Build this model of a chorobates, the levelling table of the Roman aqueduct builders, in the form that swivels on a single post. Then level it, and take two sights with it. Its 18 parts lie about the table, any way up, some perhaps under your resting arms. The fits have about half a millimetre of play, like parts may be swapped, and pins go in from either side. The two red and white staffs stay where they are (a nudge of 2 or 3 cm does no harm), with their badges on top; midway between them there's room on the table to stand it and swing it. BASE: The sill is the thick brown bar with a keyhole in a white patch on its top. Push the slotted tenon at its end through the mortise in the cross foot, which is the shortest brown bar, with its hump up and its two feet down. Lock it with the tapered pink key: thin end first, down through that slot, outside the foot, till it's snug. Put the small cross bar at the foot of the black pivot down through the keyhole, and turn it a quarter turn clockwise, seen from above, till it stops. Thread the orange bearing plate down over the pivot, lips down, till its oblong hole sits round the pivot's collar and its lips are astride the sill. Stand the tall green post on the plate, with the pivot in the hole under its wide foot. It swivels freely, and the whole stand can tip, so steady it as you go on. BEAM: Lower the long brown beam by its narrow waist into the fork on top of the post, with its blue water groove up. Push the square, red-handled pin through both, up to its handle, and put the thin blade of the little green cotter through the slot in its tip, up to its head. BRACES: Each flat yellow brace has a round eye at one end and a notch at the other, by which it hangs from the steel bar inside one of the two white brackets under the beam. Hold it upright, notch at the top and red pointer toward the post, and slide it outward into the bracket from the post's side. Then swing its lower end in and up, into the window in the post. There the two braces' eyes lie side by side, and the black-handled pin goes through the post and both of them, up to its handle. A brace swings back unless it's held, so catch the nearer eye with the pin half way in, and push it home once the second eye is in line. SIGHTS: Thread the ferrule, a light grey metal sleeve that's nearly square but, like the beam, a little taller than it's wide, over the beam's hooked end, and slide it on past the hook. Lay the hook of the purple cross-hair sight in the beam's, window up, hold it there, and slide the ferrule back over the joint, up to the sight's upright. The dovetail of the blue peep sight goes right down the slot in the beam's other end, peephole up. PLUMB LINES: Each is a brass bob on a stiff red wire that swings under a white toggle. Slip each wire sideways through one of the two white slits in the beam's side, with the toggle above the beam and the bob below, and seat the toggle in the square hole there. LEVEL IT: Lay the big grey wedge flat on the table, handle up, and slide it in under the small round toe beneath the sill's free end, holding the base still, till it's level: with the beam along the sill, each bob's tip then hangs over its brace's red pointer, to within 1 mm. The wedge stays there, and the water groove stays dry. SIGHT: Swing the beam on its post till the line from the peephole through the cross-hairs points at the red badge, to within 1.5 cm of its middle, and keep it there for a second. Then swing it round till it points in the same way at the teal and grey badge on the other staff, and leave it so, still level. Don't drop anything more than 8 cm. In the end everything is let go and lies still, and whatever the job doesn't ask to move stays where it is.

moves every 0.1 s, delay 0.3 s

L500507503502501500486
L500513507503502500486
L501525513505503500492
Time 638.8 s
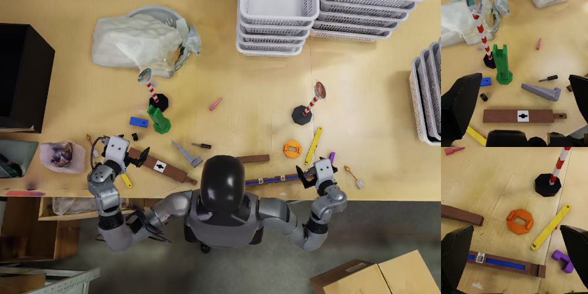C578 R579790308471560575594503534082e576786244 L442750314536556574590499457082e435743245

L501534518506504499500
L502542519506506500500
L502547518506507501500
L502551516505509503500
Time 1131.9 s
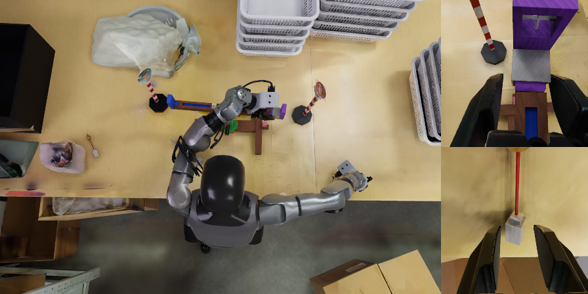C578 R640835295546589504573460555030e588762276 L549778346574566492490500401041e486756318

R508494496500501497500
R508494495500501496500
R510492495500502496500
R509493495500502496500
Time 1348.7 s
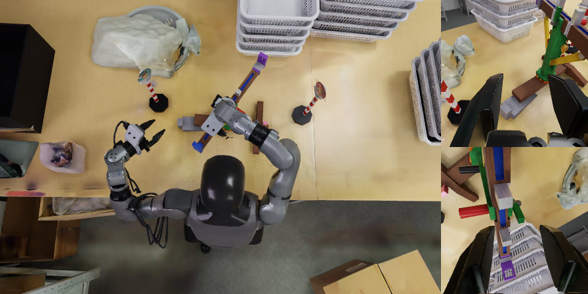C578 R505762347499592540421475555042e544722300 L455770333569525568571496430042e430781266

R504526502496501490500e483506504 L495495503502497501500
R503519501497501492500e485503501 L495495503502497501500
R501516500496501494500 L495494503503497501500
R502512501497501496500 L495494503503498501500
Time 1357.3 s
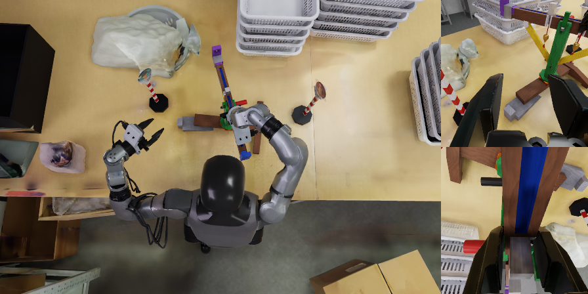C578 R513779345489594533405499470024e552727303 L454768333568524570572499431042e429781266

R503500500499481501500
R502500500500481500500
R502500500500481500500
R502500500500481500500
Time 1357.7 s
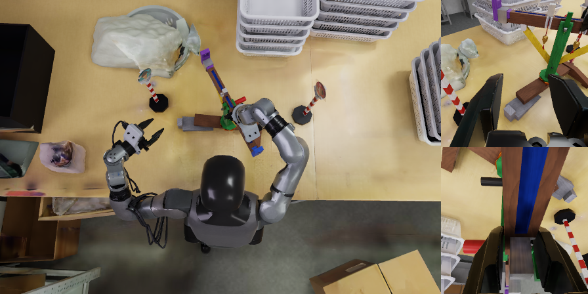C578 R515779345481594529413498450024e553729305 L454768333568524570572499431042e429781266

R502500501500482500500
R502499501501482499500
R501500501501483499500e500494497
R501500502501483499500e500493496
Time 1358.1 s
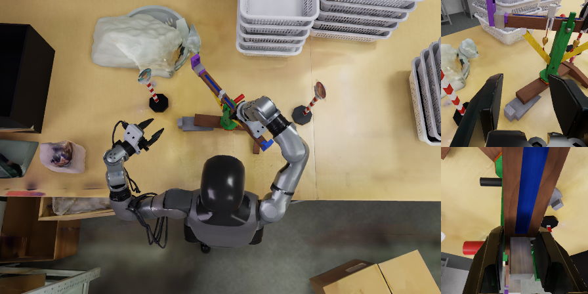C578 R516779346475594524426497433025e554732306 L454768333568524570572499431042e429781266

R501500502500484500500
R501500502500484501500
R501500501500485500500
R501500501500485500500
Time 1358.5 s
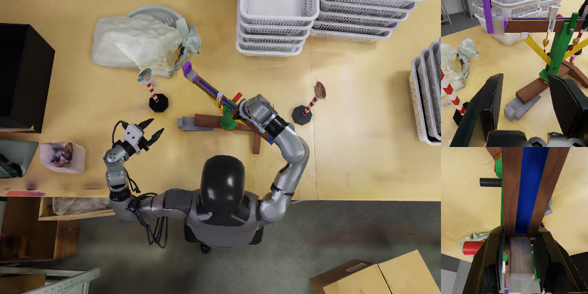C578 R517779347472594519440498420025e554731305 L454768333568524570572499431042e429781266

R500500501500485500500
R500500501500485500500e496494497
R500500501500486500500e494494498
R501501501500487500500
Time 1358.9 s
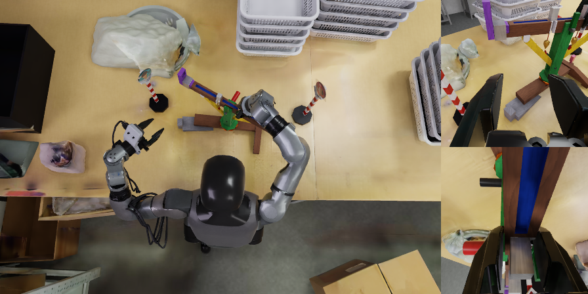C578 R518779348469594514453498412025e554731305 L454768333568524570572499431042e429781266

R500501501500491501500
R498500499499494501500
R498500498499497501500
R497500498
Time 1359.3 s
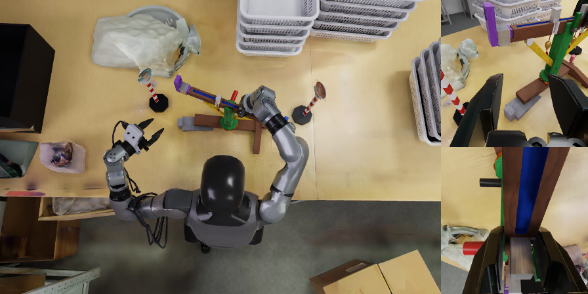C578 R519779349467594509466497406025e553730305 L454768333568524570572499431042e429781266

R497500498
R498500498
R498500498
R498500498
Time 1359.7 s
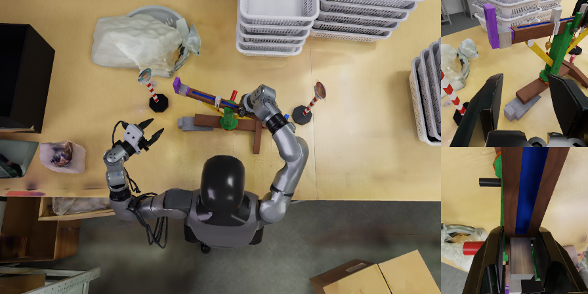C578 R519779349466594508468497405025e553730305 L454768333568524570572499431042e429781266

R498500498
R498500498
R498500498
R498500498
R497500498
R498500498
R499500499500497500500
R499500499500496500500
R499500500500495500500
R499500499499497500500e495496499
Re495495498
hold
